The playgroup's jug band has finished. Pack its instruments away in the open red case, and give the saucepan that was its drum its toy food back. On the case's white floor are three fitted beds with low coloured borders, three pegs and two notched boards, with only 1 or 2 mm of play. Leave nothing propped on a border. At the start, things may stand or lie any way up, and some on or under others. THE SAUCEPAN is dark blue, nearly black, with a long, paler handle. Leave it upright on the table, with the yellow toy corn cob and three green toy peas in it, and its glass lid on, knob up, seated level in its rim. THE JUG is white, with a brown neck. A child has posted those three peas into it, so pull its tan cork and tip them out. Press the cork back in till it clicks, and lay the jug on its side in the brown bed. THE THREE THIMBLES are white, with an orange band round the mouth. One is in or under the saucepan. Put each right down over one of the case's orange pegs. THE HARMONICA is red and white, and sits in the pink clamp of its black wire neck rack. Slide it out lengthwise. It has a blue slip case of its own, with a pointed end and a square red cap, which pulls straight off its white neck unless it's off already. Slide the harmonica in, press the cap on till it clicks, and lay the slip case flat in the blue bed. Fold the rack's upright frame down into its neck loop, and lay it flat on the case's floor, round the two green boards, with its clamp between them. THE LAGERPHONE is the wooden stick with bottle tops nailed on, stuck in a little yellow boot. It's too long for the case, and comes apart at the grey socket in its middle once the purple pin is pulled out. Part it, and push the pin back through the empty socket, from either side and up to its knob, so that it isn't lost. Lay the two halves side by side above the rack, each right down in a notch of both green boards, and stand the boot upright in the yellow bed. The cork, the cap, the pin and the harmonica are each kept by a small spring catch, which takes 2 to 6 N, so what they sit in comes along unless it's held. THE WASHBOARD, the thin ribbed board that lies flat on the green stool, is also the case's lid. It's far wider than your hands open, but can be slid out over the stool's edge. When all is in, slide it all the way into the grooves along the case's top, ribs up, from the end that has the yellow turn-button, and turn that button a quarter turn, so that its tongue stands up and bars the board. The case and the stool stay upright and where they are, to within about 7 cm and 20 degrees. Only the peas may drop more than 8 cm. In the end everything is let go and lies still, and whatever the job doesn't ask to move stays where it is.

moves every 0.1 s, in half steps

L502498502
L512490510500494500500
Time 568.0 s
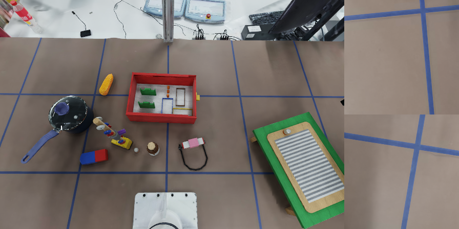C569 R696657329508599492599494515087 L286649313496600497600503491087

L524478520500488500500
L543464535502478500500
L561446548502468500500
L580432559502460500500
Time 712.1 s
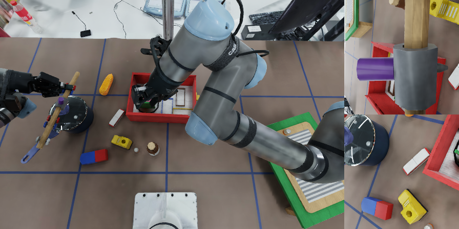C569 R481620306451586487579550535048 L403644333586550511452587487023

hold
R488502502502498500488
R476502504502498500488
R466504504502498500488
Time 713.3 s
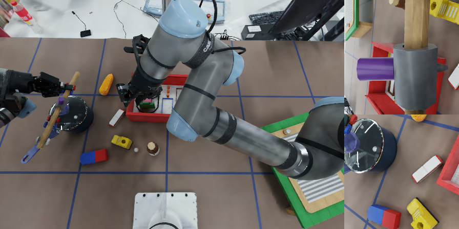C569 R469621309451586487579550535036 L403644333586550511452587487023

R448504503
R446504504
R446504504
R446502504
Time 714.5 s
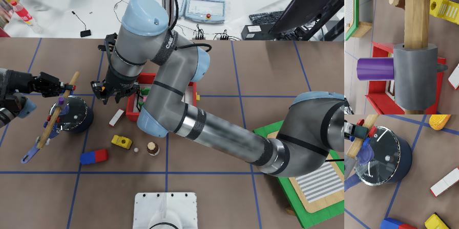C569 R452622311451586487579550535036 L403644333586550511452587487023

R446502504
R448502503
R448502503
R447502501
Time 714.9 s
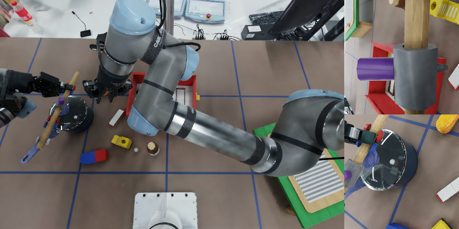C569 R446623312451586487579550535036 L403644333586550511452587487023

R445502502
R445502502
R445502502
R448502503
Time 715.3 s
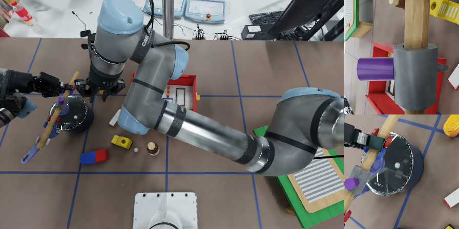C569 R441623313451586487579550535036 L403644333586550511452587487023

R448502503
R448502503
R445502502
R445502502
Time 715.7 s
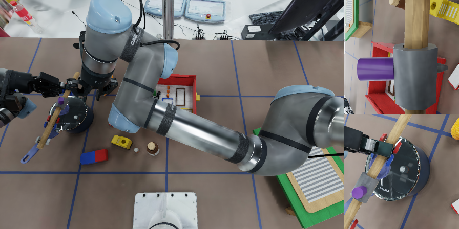C569 R434624314451586487579550535036 L403644333586550511452587487023

R445502502
R445502502
R447502501
R447502501
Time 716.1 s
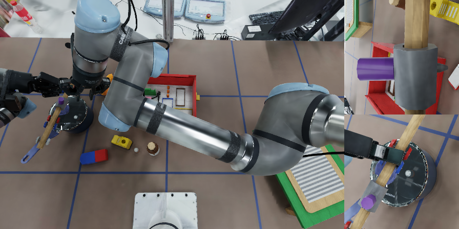C569 R428625315451586487579550535036 L403644333586550511452587487023

R447502501
R447502501
R446502504
R446502504
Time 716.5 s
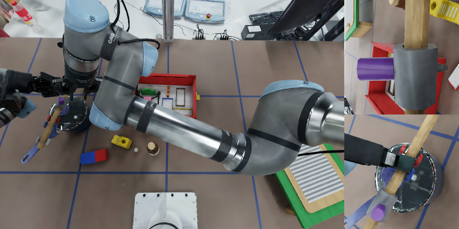C569 R422625316451586487579550535036 L403644333586550511452587487023

R445500502
R445500502
R447502501
R447504501
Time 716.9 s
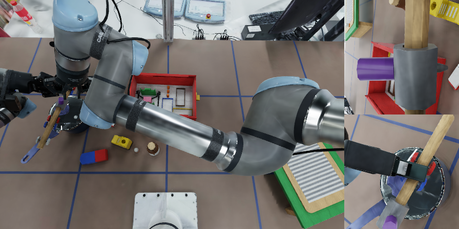C569 R417626317451586487579550535036 L403644333586550511452587487023

R449504501
R451504501
R453504498
R463502498
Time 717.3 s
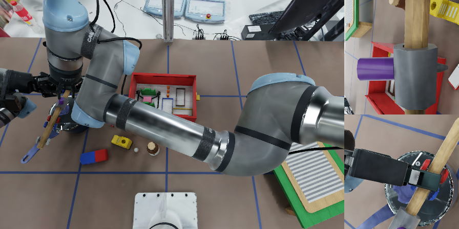C569 R411627317451586487579550535036 L403644333586550511452587487023

R469506495
R475510494
R476514492
R478514492
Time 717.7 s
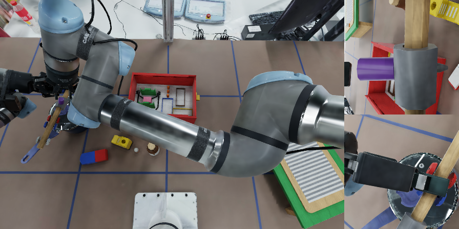C569 R409628318451586487579550535036 L403644333586550511452587487023

R478514492
R481512493
R482510493
R484510493
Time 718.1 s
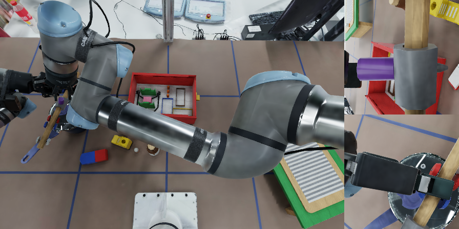C569 R407630317451586487579550535036 L403644333586550511452587487023

R484510493
R486508492
R486508492
R488508492
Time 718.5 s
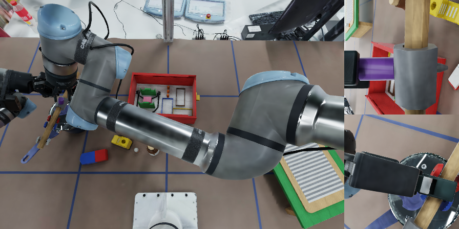C569 R406631317451586487579550535036 L403644333586550511452587487023

R488506492
R491506494
R491504494
R491504494
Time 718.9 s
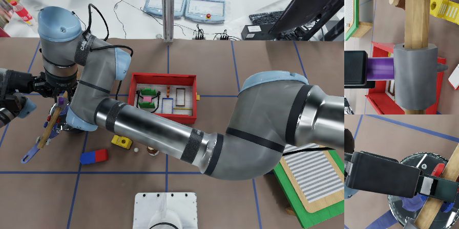C569 R405633317451586487579550535036 L403644333586550511452587487023

R491504494
R491504494
R490504492
R490504492
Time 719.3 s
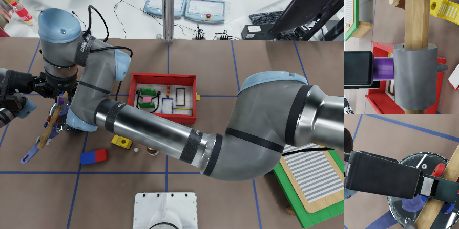C569 R405634317451586487579550535036 L403644333586550511452587487023

R490504492
R491504494
R491504494
R491502494
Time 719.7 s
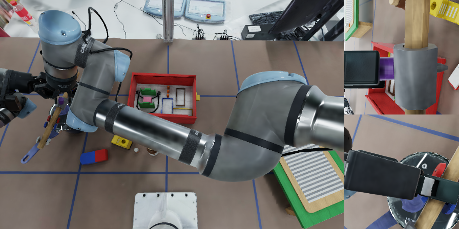C569 R404634317451586487579550535036 L403644333586550511452587487023

R491500494
R493498493
R493496493
R495496493
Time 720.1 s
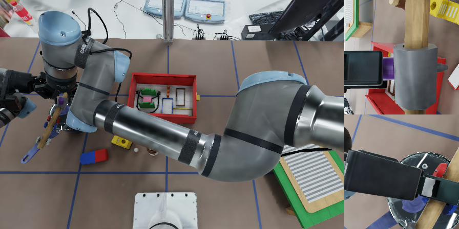C569 R404635317451586487579550535036 L403644333586550511452587487023

R495496493
R495496495
R495496497
R497498496
R498498498
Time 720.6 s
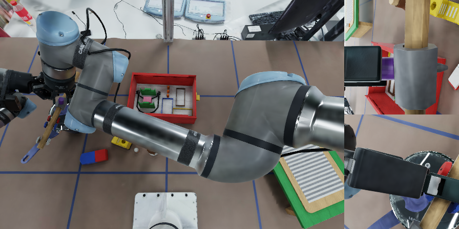C569 R403634316451586487579550536036 L403644333586550511452587487023

hold
hold
R502500502502500498464
R502502502502500498464
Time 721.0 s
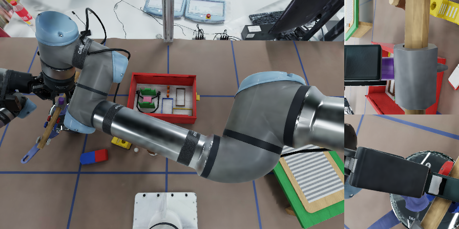C569 R403634316451586487579550536036 L403644333586550511452587487023

R502502502502500500464
hold
R500500500500500500474
R502502500500500500482
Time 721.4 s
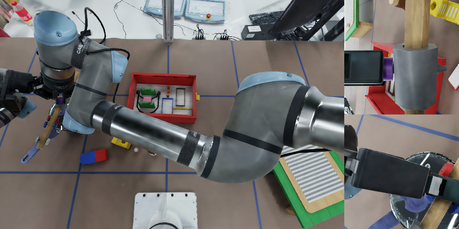C569 R403634316452587488579549536017 L403644333586550511452587487023

R502504500500500500482
R502504500500500500482
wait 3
R507490503
R513480504
R515474505
R519464507
R522456508
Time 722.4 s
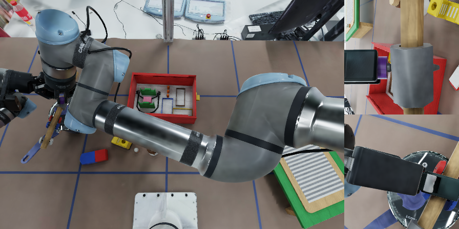C569 R405632316452587488579549536017 L403643333586549511452587488023

R520454509
R520454509
R522454508
R520456509
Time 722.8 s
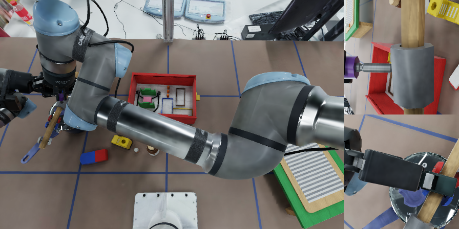C569 R407627316452587488579549536017 L403643333586550511452587487023

R516466507
R511476506
R507486507
R505490507
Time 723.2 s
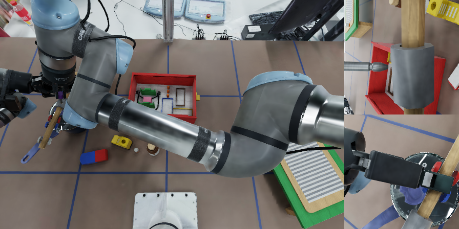C569 R409625317452587488579549536017 L403644333586550511452587487023

R503492508
R503494506
R501496506
R501496504
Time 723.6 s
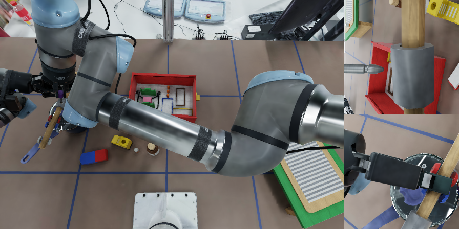C569 R409624317452587488579549536017 L403644333586550511452587487023

hold
hold
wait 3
R499442539504504499490
R507292629516516501490
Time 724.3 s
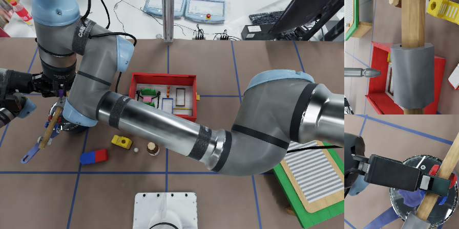C569 R409622319452587489580549536017 L403644333586550511452587487023

R506294627516516501490
R505320609514514501490
R529182661525524502490
R527236627520520500490
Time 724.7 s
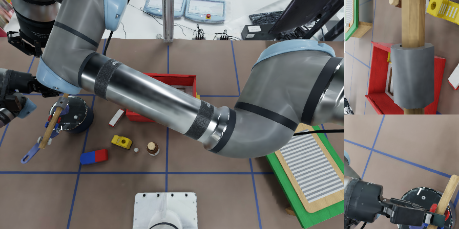C569 R410600333451587497581547534017 L403644333586550511452587487023

R525280603516518501490
R557156626526528499490
R549224595520522500490
R542274574516518501490
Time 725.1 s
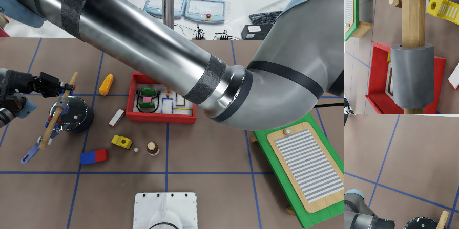C569 R414566349451587510585544530017 L403644333586550511452587487023

R564198572522524500490
R551268548518518501490
R558254540518518501490
R543324525514514500490
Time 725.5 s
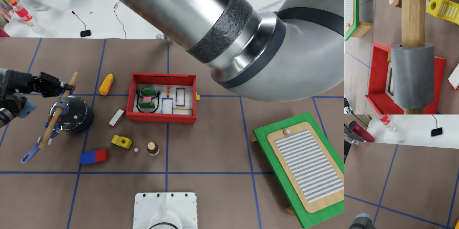C569 R422532357453585522587542526017 L403644333586550511452587487023

R529382513510508500490
R515430505506504501490
R509464503
R504482501
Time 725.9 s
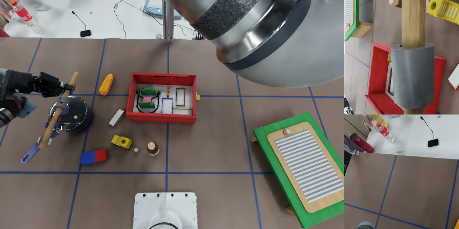C569 R424522358453585525588541525017 L403644333586550511452587487023

R502484500
R502484500
R502484500
R502484500
R502484500
R502484500
R502484500
R502484500
R502484502
R502484502
R502484502 L509496506
R502484502 L535486524500496502490
R502484502 L571468546501494504490
R502484502 L614448571501490506490
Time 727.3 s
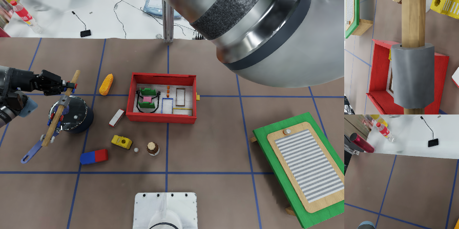C569 R424522358453585525588541525017 L405643334586550512451586487023

R502484502 L648430587501486508490
R502484502 L671416593502484510490
R502484502 L677408592502484510490
R502484502 L669406582502484510490
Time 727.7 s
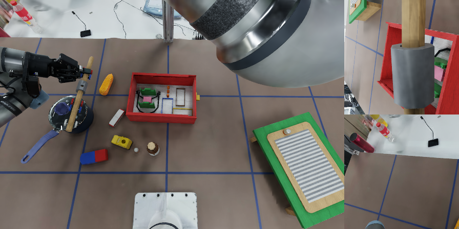C569 R424522358453585525588541525017 L423634345583553517449585484023

R502484502 L648416565501486508490
R502484502 L614434547501488508490
R502484502 L576456529501492504490
R502484502 L546474516
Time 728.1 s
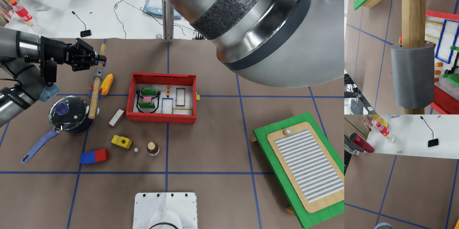C569 R424522358453585525588541525017 L440624353580556522447583482023

R502484502 L526486508
R502484502 L514494501
R502484502 L508496501
R502484502 L506498499
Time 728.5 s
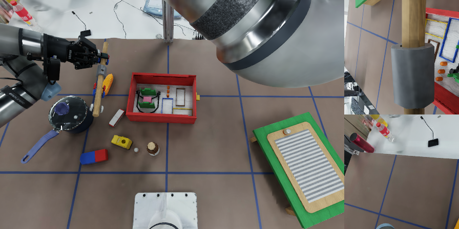C569 R424522358453585525588541525017 L442623354580556523447583481023

R502484502
R502484502
R502484502
R502484502
R502484502
R502484502
R502484502
R502484502
R502484502 L496502501
R502484502 L503506504
R502484502 L523514514501498504490
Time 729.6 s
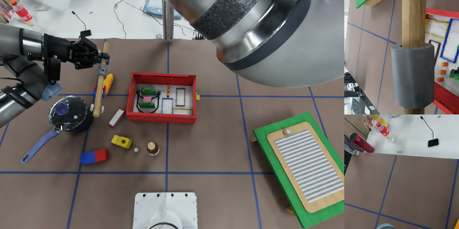C569 R424522358453585525588541525017 L442623354580556523447583482023

R502484502 L556526527501494506490
R502484502 L597542542502490510490
R502484502 L637560553502486514490
R502484502 L673580559505484519490
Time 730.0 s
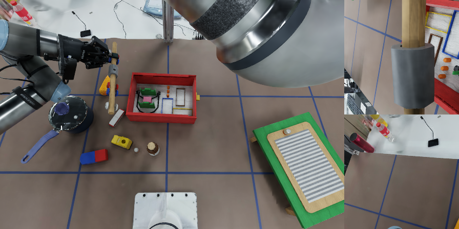C569 R424522358453585525588541525017 L452628358577558526445581480023

R502484502 L705598557507482527490
R502484502 L728616547510482535490
R502484502 L682594531507486529490
R502484502 L691602513510488535490
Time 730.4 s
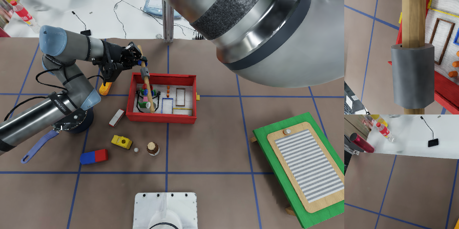C569 R424522358453585525588541525017 L476640364567566533437575478023

R502484502 L699608491511490541490
R502484502 L720620469513492552490
R502484502 L677594466512494543490
R502484502 L681594443513498550490
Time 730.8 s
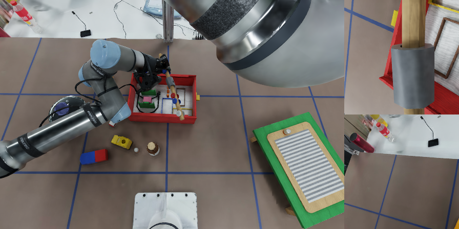C569 R424522358453585525588541525017 L497652363555574538427565478023

R502484502 L679588419516502556490
R502484502 L686582392517506564490
R502484502 L688570367519512570490
R502484502 L676552349521516573490
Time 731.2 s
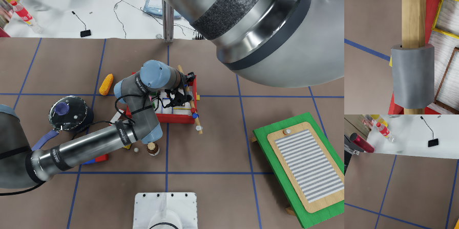C569 R424522358453585525588541525017 L521664351534583543412544484023

R502484502 L660530339521520571490
R502484502 L640510341521524569490
R502484502 L619494349517524562490
R502484502 L598482365516524554490
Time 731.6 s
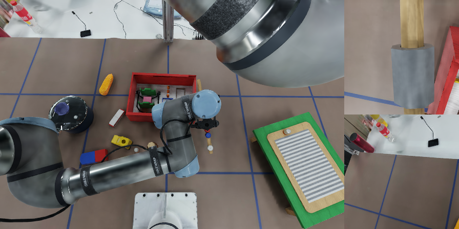C569 R424522358453585525588541525017 L539667333513587548402518494023

R502484502 L578478389512522545490
R502484502 L554478417510516533490
R502484502 L535482447506512521490
R502484502 L521488470504506511490
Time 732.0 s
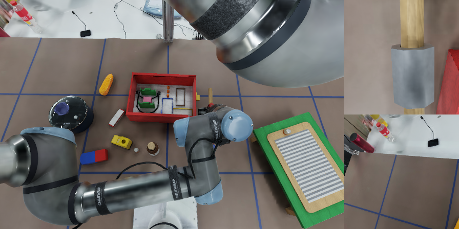C569 R424522358453585525588541525017 L546665322504586551400504502023

R502484502 L511492484501504506490
R502484502 L507494493
R502484502 L505496495
R502484502 L504496497
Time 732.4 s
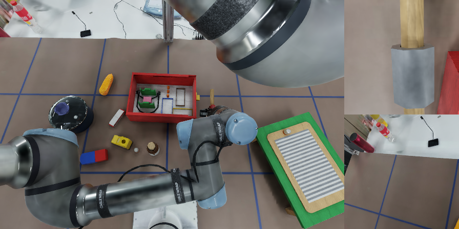C569 R424522358453585525588541525017 L547664321503586551400501503023

R502484502 L504496497
R502484502
R502484502
R502484502
R502484502
R502484502
R502484502
R502484502
R502484502 L500512502
R502484502 L500524500
R502484502 L500532500
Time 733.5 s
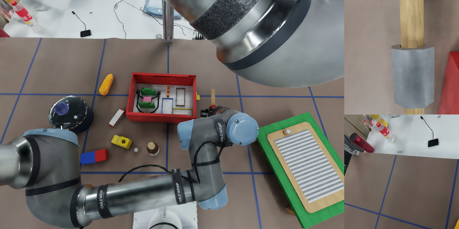C569 R424522358453585525588541525017 L547664320503586551400501504023

R502484502 L500540500
R502484502 L498540500500502502490
R502484502 L498540500
R502484502 L498538500
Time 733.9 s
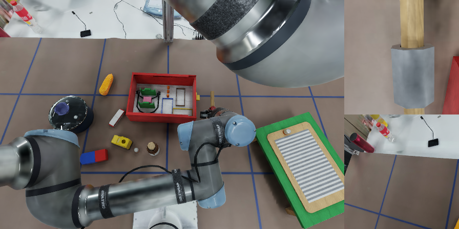C569 R424522358453585525588541525017 L548668320503586552400502504023

R502484502 L498536498
R502484502 L496532499
R502484502 L496530499
R502484502 L496526499
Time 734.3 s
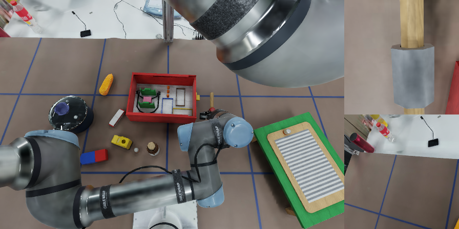C569 R424522358453585525588541525017 L548671320503586552400501504023

R502484502 L496526501
R502484502 L496524501
R502484502 L496522501
R502484502 L496518499
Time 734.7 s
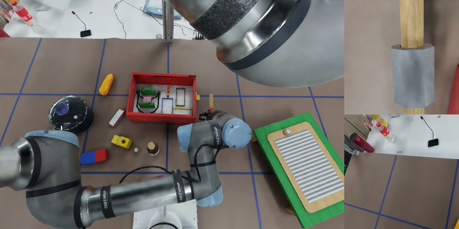C569 R424522358453585525588541525017 L548674320503586552400501504023

R502484502 L498516498
R502484502 L498516498
R502484502 L496516501
R502484502 L496514501
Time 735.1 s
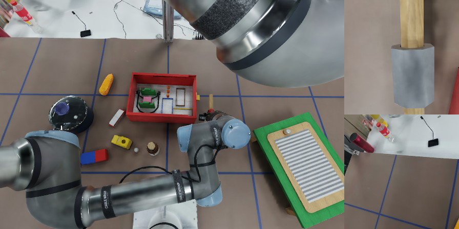C569 R424522358453585525588541525017 L548675320503586552400501505023

R502484502 L498514500
R502484502 L498514500
R502484502 L498512498
R502484502 L498510498
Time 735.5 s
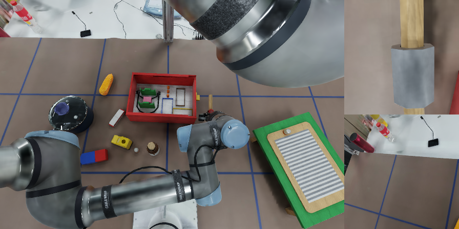C569 R424522358453585525588541525017 L548676320503586552400501505023

R502484502 L498510498
R502484502 L498510500
R502484502 L498512500
R502484502 L498512500
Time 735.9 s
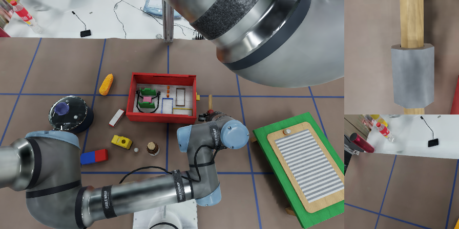C569 R424522358453585525588541525017 L548677320503586552400501505023

R502484502 L498512500
R502484502 L498512500
R502484502 L498510500
R502484502 L498508500
